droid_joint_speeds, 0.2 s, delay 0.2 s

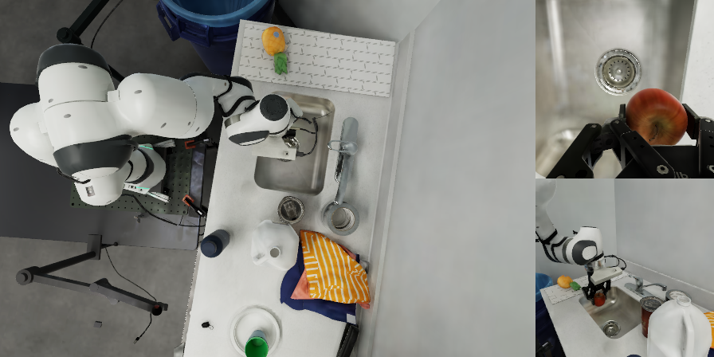R joints 16 13 1 -141 -2 155 -68, 465 143 64, 1 0 -100, -100 5 -1, 63. Camera 468 -71 1131, -2 6 -100, 100 7 -1

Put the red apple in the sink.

[0.05, 0.28, 0.07, 0.35, -0.07, -0.08, -0.10, 0.73]
